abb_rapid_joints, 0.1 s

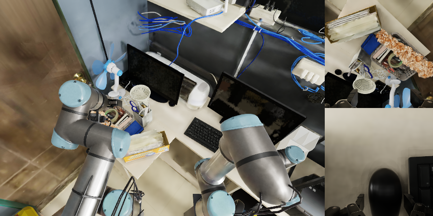R joints 11 -88 140 -146 -87 -42, 214 -561 27, 7 -6 -100, 60 80 0, 69. L joints 73 -127 112 -103 -83 -15, 369 283 424, 49 -1 -87, 0 100 -1, 88. Camera -97 48 1086, 57 -1 -82, 1 -100 2
T_ROB_R: MoveAbsJ [10.5,-88.3,140.2,-146.3,-86.6,-42.0], vmax, fine, tool0;
T_ROB_R: g_MoveTo 69.0;
T_ROB_L: MoveAbsJ [73.1,-127.3,112.2,-103.4,-82.7,-14.9], vmax, fine, tool0;
T_ROB_L: g_MoveTo 87.6;

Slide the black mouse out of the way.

T_ROB_R: MoveAbsJ [10.6,-87.6,140.4,-147.2,-86.5,-41.9], vmax, fine, tool0;
T_ROB_R: g_MoveTo 69.6;
